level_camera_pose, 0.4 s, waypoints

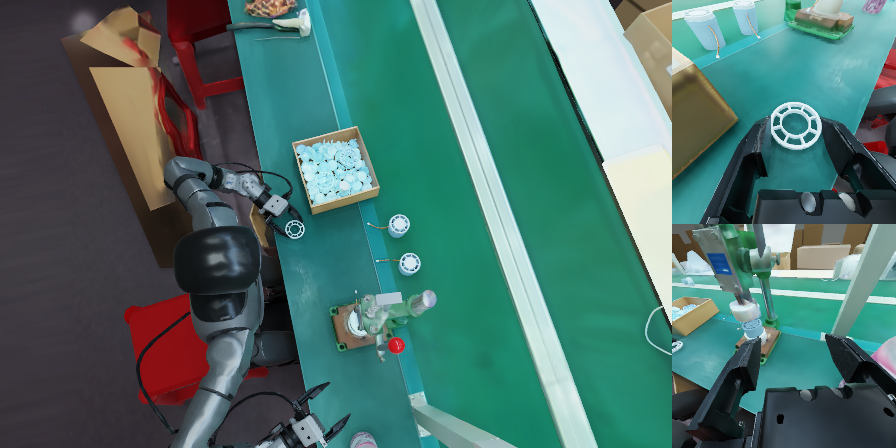R 1 1016 -96, 78 25 58, 59 6 -81, 72. L -117 1178 338, 69 46 -55, -62 -3 -79, 50. Camera 1196, 0 96 28, 100 0 0
R500754226578525558559506419072 L471794335569546445438497421050

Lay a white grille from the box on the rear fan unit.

L485782313570537439434500424040
